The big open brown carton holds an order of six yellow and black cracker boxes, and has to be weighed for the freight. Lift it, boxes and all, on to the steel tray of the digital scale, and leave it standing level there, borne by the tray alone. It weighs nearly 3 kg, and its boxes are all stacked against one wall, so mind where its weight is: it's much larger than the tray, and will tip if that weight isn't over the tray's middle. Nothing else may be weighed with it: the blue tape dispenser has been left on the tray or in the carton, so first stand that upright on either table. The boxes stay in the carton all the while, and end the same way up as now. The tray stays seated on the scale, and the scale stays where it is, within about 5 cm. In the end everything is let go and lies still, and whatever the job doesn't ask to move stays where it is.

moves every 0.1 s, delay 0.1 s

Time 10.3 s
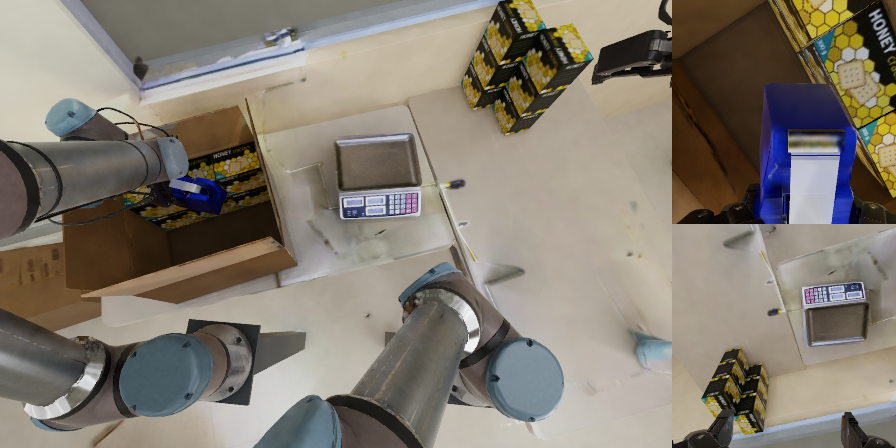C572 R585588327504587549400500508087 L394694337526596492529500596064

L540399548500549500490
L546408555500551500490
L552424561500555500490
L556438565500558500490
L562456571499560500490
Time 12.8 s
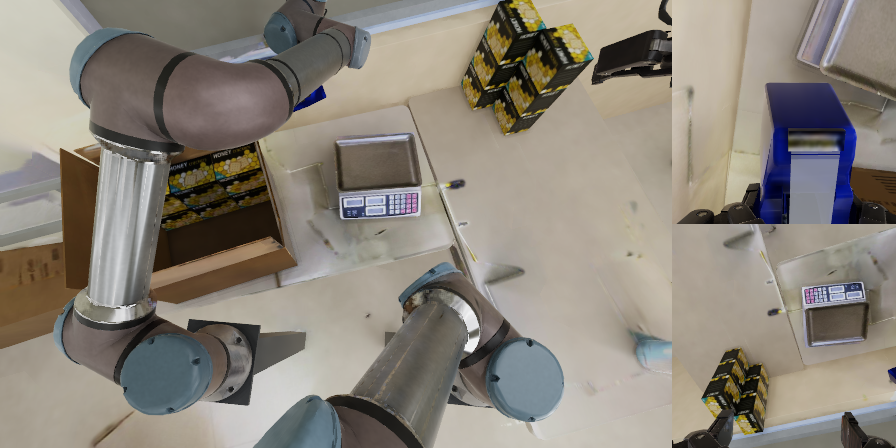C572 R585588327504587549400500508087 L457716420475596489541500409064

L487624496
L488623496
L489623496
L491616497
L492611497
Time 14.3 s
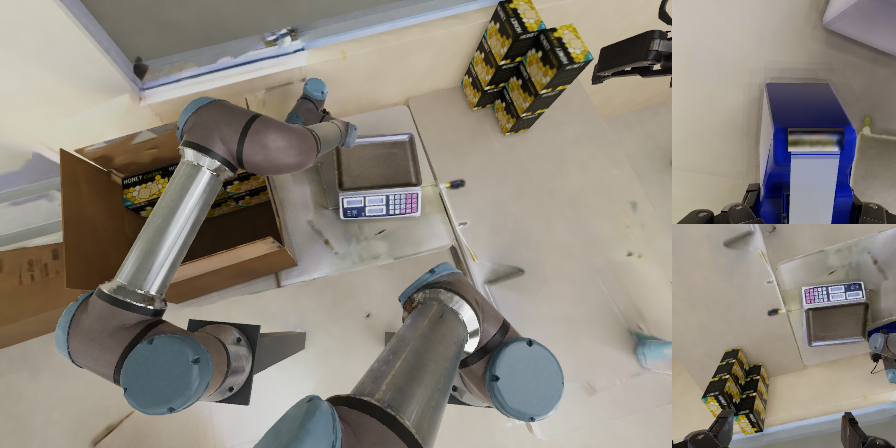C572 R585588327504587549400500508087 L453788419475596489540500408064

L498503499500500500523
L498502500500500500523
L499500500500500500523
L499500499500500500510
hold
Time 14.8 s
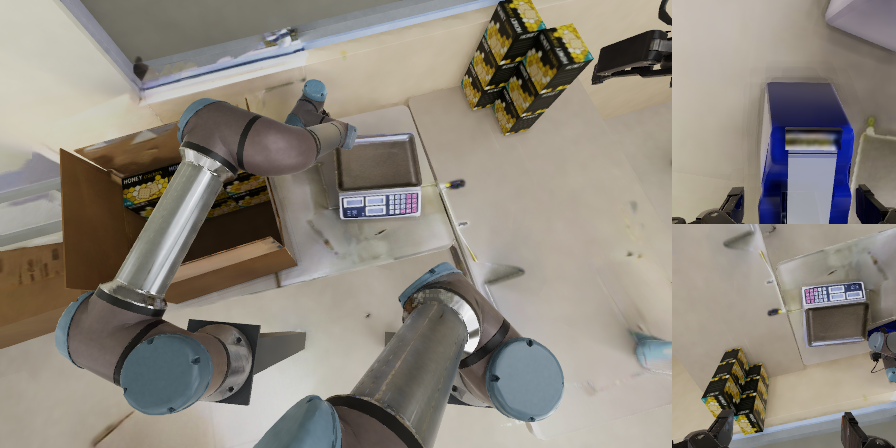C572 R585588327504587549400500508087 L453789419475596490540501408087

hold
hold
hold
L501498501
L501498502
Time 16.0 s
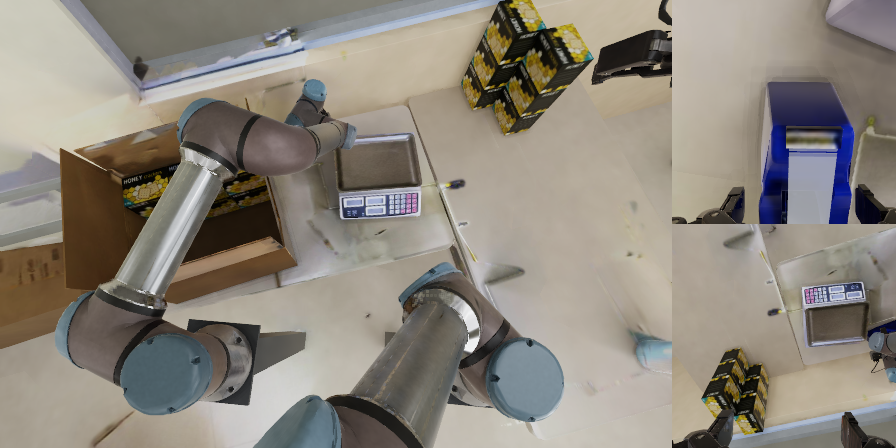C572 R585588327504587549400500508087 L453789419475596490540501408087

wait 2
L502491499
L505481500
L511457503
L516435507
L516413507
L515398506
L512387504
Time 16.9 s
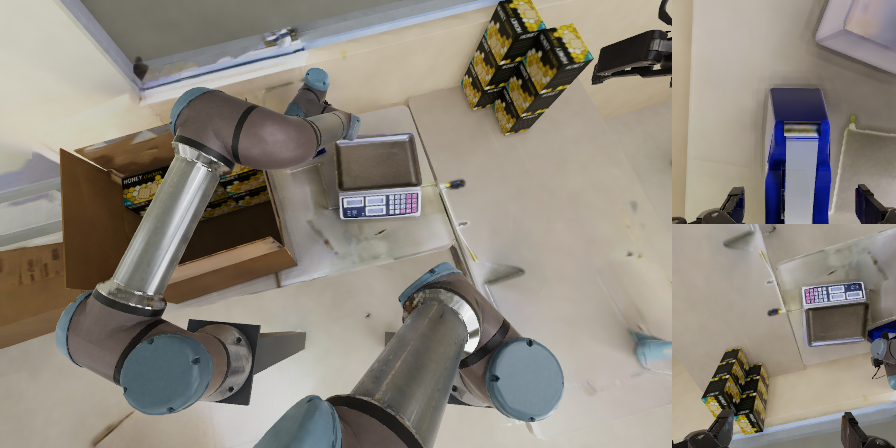C572 R585588327504587549400500508087 L456772420475596489540500408087

L509381502
L507378501
L506377501
R491504503499499500500 L505377500
R482509506 L504376500
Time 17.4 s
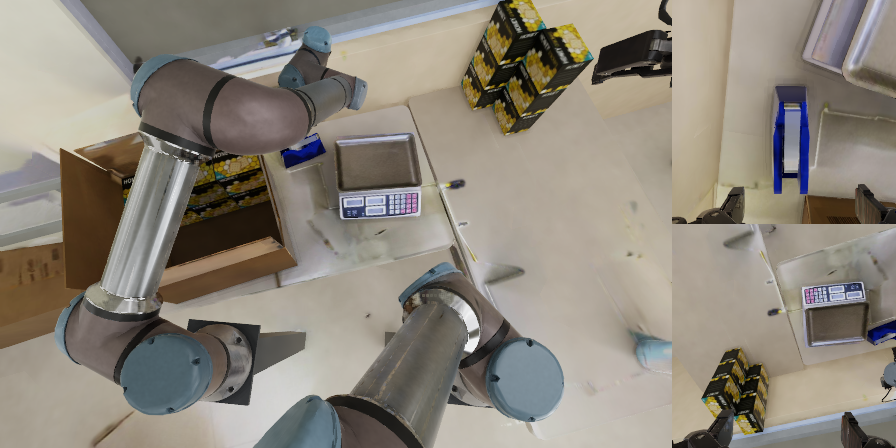C572 R585588327504587549400500508087 L459736421475596490540500408087

R463518513497497500500 L503376498500497500500
R448527519495496501500 L502376497501494499500
R434533523494495501500 L501376494501487498500
R425538526493495501500 L500375493503482496500
R420540527492494501500 L495376489503477495500
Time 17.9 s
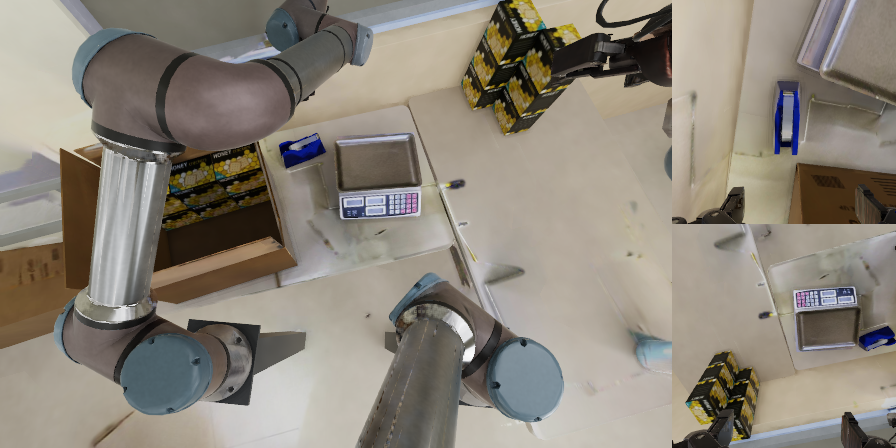C572 R571594332501589546400499504087 L460700421476596488546501411087

R417541528492494501500 L489377486504473495500
R416542529492494501500 L471388476504470494500
R415542529492494501500 L455399467505467494500
R415542529492494501500 L434425457505467494500
R414543528492494501500 L418448449504467494500
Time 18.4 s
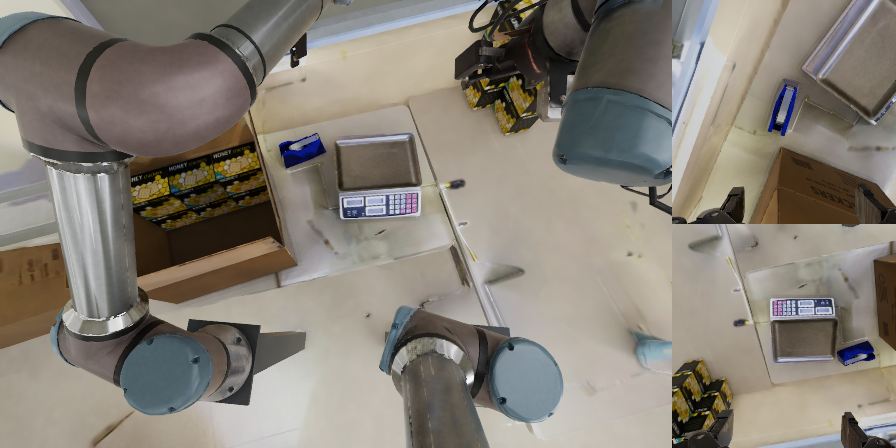C572 R547607341497593538400498498087 L452666414486598487570501429087

R414541529492494501500 L406470444504469494500
R414541529492494501500 L400486441504470494500
R414541529493494501500 L396495440504472494500
R415542529493494501500 L395501439504472495500
R415542529493494501500 L394503439504473495500
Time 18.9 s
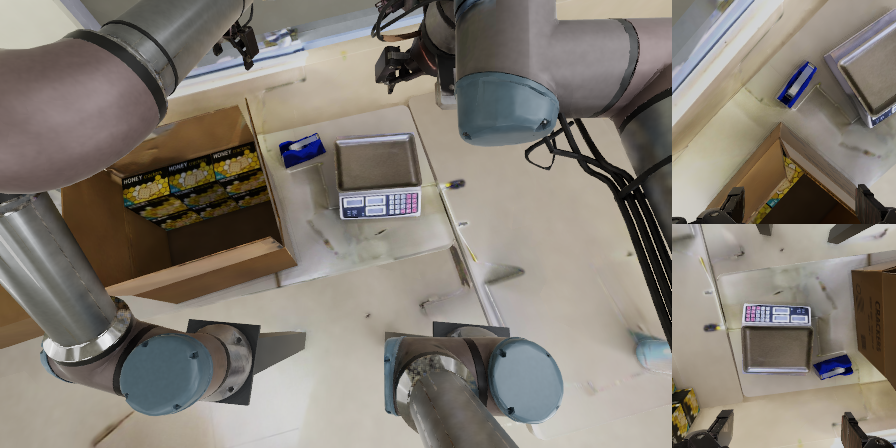C572 R521619350494595530400497492087 L423659398496599488589498454087

R415542529492494501500 L394504439504473495500
R415542529492494501500 L394504439504473495500
R415542529492494500500 L394504439504473495500
R415542529492493500500 L394505439504472495500
R415542529492493501500 L394505439504472495500
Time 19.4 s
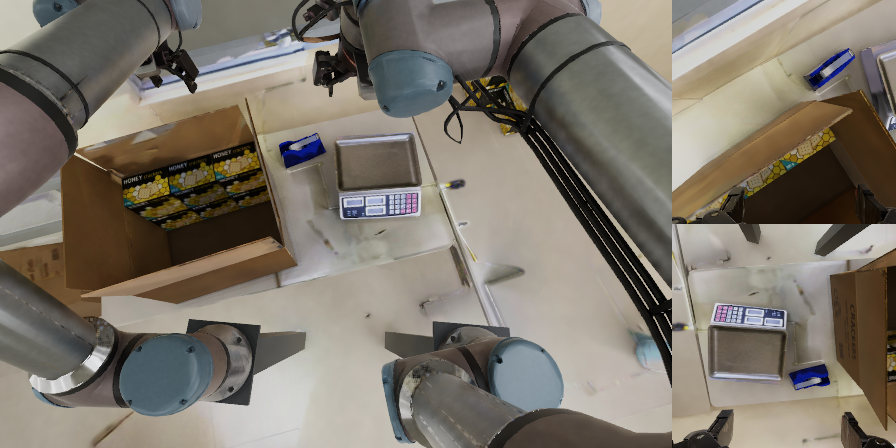C572 R496631358492597521401495486087 L391661380504600492598495481087

R415542529492493501500 L394505439504472495500
R414542529492494501500 L394505439504473495500
R414543528492494501500 L394504439504473495500
R414543528492494501500 L394504439504473495500
R416545527492494501500 L396509440504473495500
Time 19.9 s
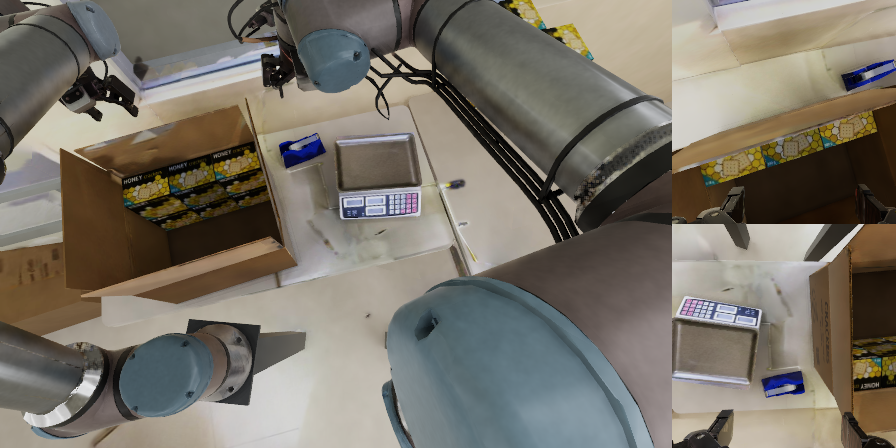C572 R470644367490599513402492479087 L359662362511599498599490509087

R417548527492494501500 L399514441504473495500
R423556523492493501500 L410522445503479496500
R429564520491493501500 L420529449502485497500
R441573515491493501500 L430536454501491498500
R451580510491493501500 L437542457501496499500
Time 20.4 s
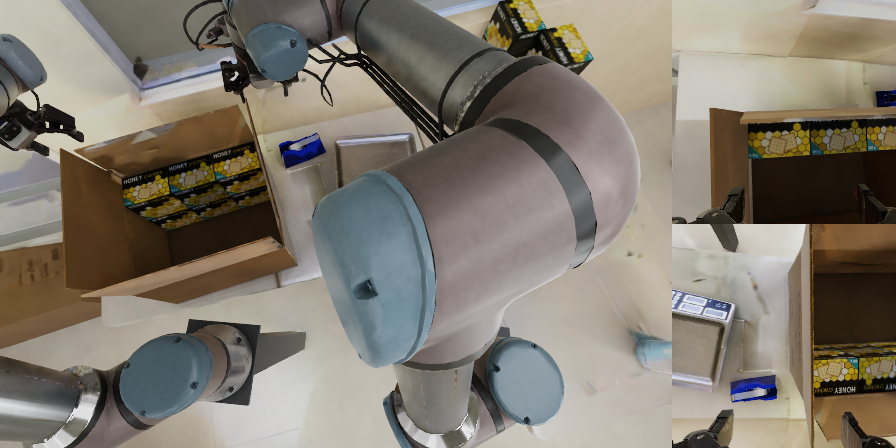C572 R447660374488599503404489473087 L331668345514599504594485531087

R465574505493494501500 L449541464
R476565502494495501500 L458538470
R486546501496497501500 L472528478
R492529500498498501500 L482518486
R496516500 L490511492
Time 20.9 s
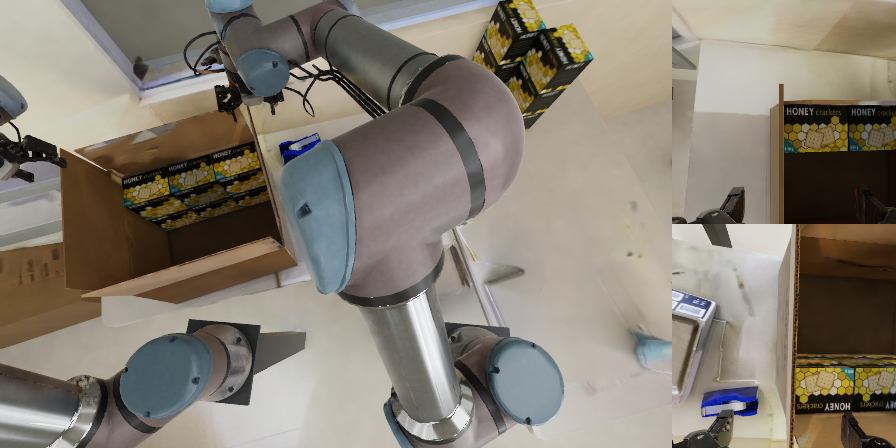C572 R438678376487599496406487469087 L318678336515599505594484532087

R498508500 L495506495
R499505499 L498503497
R499504499 L499502498
R500503499
hold
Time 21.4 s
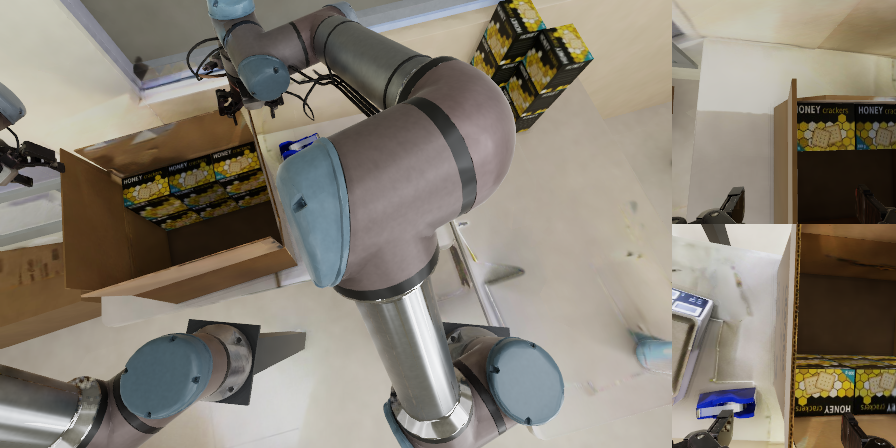C572 R438680376487599496406486469087 L317679335515599505594484532087

hold
hold
hold
hold
R497506500500500500461 L501506501500500500461
R495512499500500500461 L501513502500500500461
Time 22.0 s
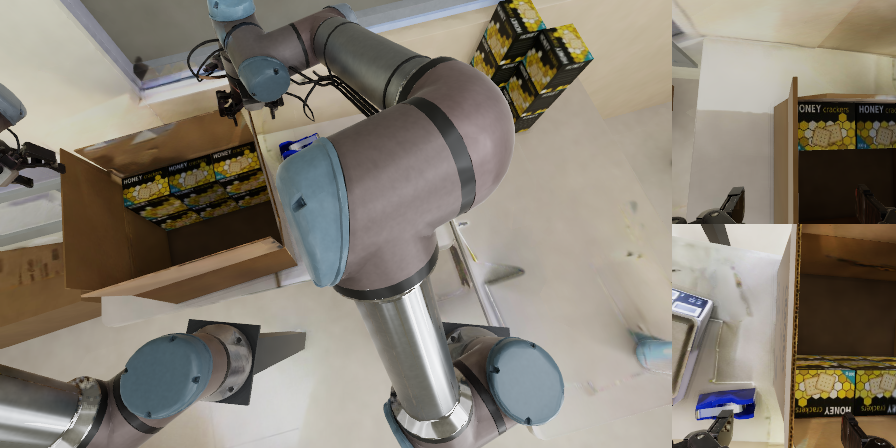C572 R438681376487599496406486469087 L317680335515599505594484532087

R492523499500500500461 L502524502500500500461
R491532498 L504533503
R491538498500500500471 L505538503500500500468
R492541498500500500486 L506541503500500500482
R494537498 L506537502
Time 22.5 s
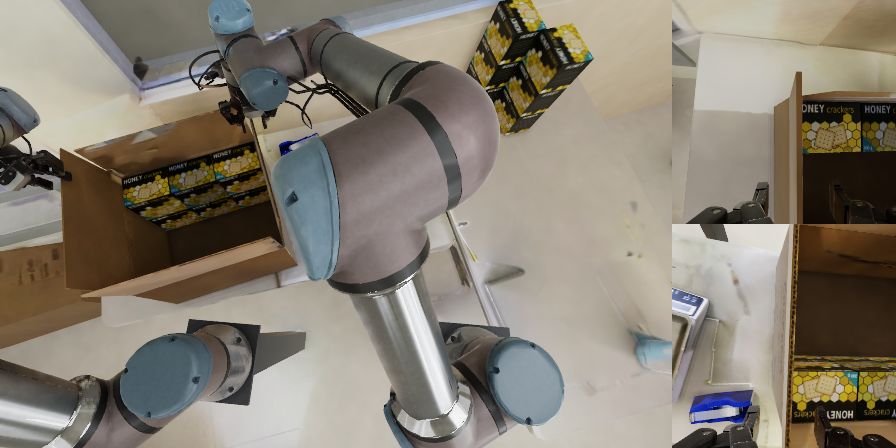C572 R436689375487599496406486469048 L318688335515599505594484532048

R495533499 L505532502
R497523499500500500460 L504522502500500500460
R498515499500500500460 L503514501500500500460
R499508500500500500460 L502507501500500500460
R499504500 L501503501
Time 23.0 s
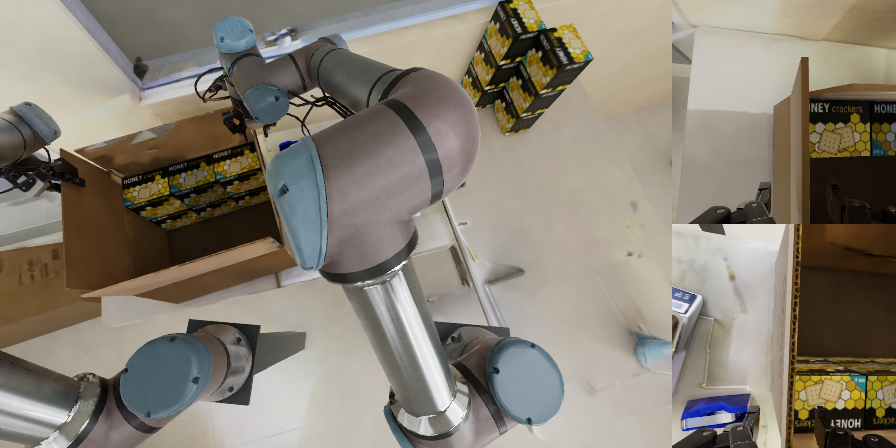C572 R434697375487599496406486469039 L319696336515599505593484532040

R499501500500500500462 L501501501500500500460
R500500500500500500477 L500500501500500500473
R500499500500500500491 L500500501500500500488
R500498500500500500492 L500499500500500500492
R500498500500500500495 L500499500500500500494
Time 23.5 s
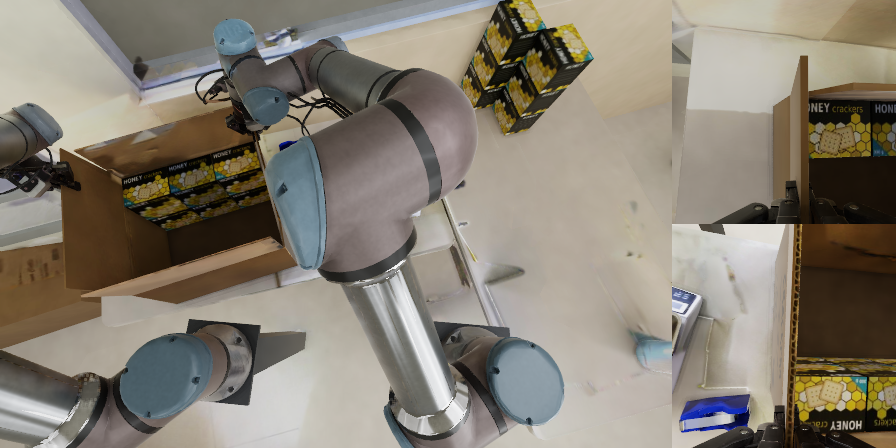C572 R434697375487599496406486469005 L319696336515599505593484532005

R500498500500500500495 L500499500500500500494
R500498500500500500495 L500499500500500500494
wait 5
R500492501 L500493500
R500486501 L500487500
R500473501 L500474500
R499460502 L499462502
R501445503 L501448503
R504435503 L503438503
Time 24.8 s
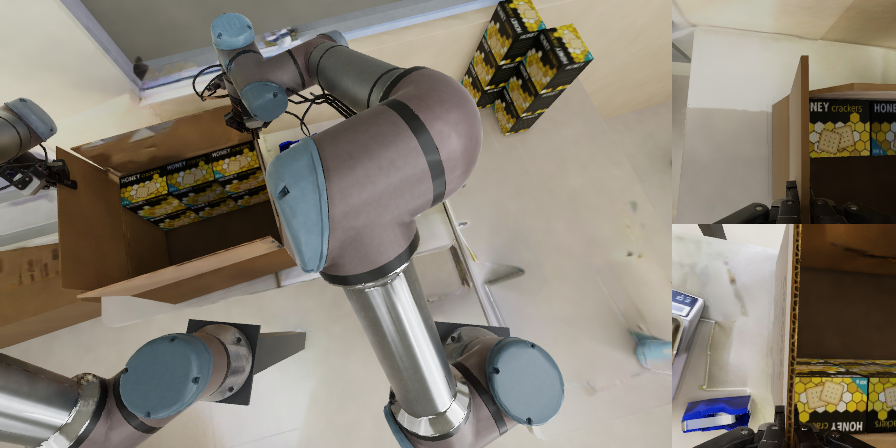C572 R435692374487599495406486469005 L320690335515599504593484532005

R510428505 L509431505
R515424506 L514426506
R519428508 L518430507
R522433508 L521435507
R520445508 L520447506
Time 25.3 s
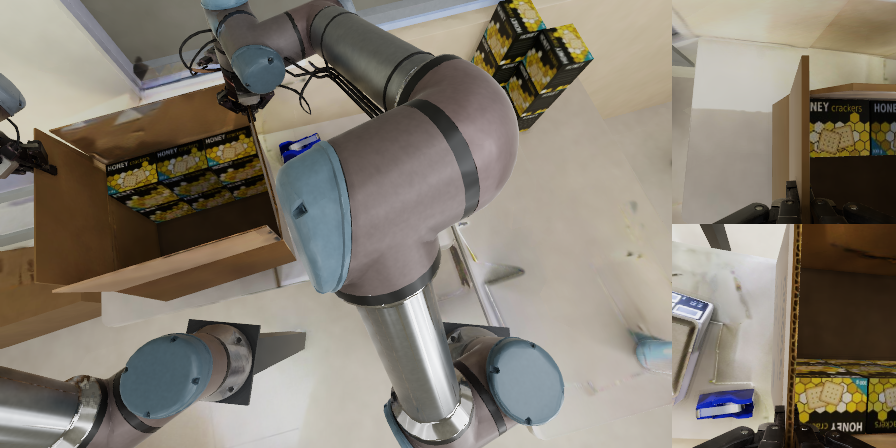C572 R438672375487599495406486469005 L323670337515599504593484532005

R518455507 L517458506
R513468505 L512471504
R508479504 L507482503
R504486503 L503489503
R502491503 L501494502
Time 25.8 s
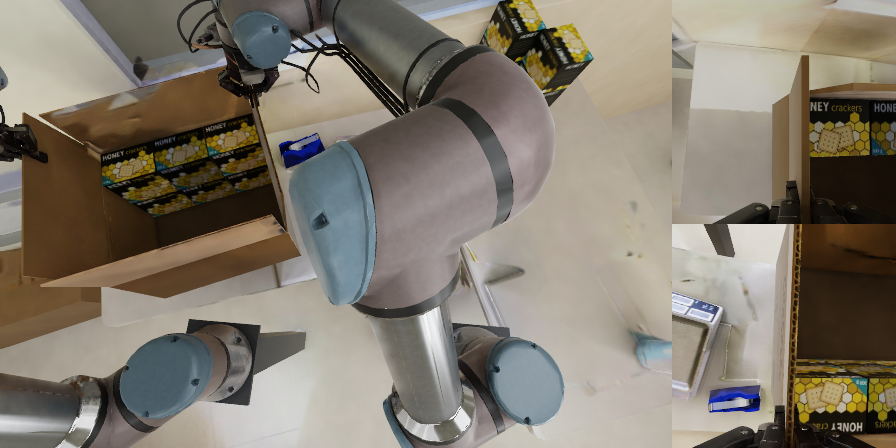C572 R443663376487599495406486469005 L328661338515599504593484532005

R501493502 L500496502
R501494502 L500497502
R500495502 L499497502
R500496502 L499498501
R500498501
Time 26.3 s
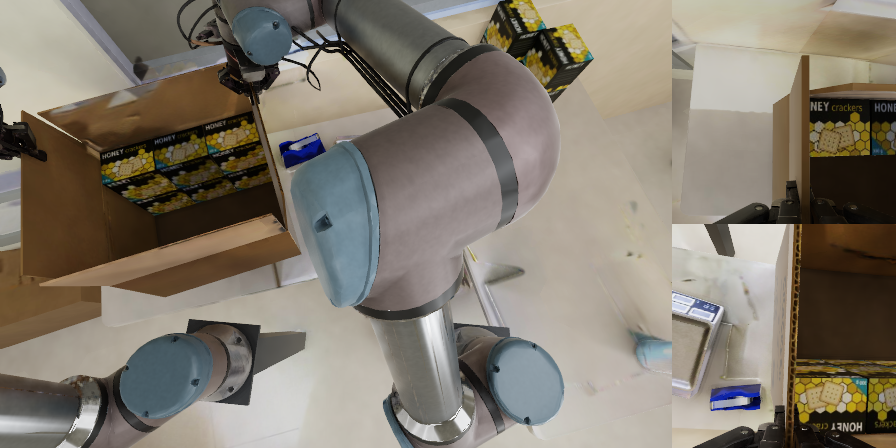C572 R443661377487599495406486469005 L328660338515599505593484532005

hold
hold
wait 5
R506501501 L506501501
R512501503 L513500503
R525501506 L526500507
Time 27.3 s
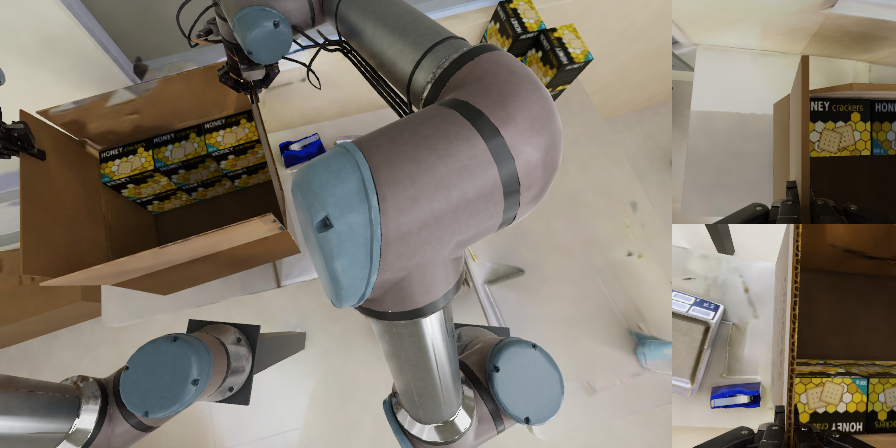C572 R443661377487599496406486469005 L328659338515599505593484532005

R536499510 L537500510
R552499514 L553500514
R565499518 L566500518
R577499521 L578500521
R586499523 L588500523
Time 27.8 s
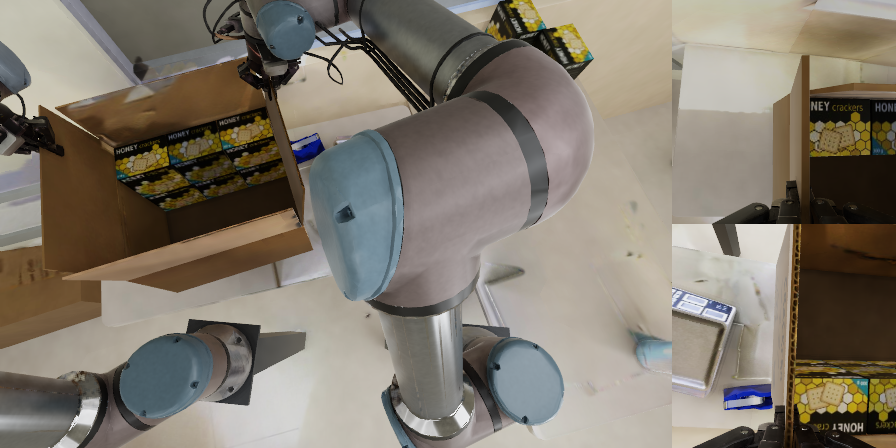C572 R457661381487599496406486469005 L342659342515599505593485532005

R592499525 L593501525
R596499525 L597501525
R597499526 L599501526
R598499526 L600500526
R598499526 L600500526
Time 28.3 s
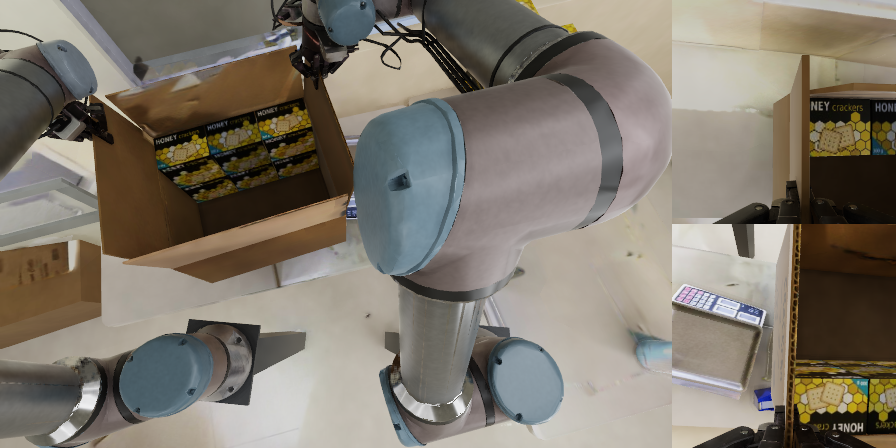C572 R485661389487599496406486469005 L370659350515599505593485532005

R599499526 L600500525
R599499525 L600501525
R599499525 L600501525
R599499525 L600501525
R599499525 L600500525
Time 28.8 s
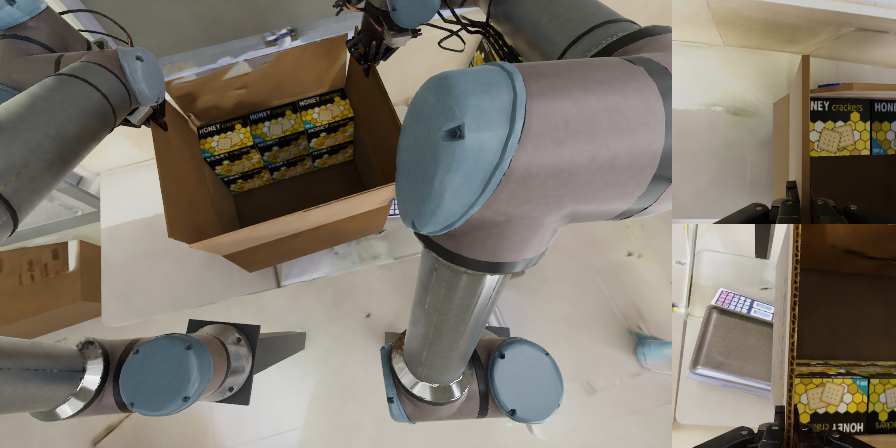C572 R515661397487599496406486469005 L400659359515599505593485532005

R599499526 L600500525
R599499527 L600500525
R599501526 L600501526
R599501526 L600501526
R599501526 L599501526
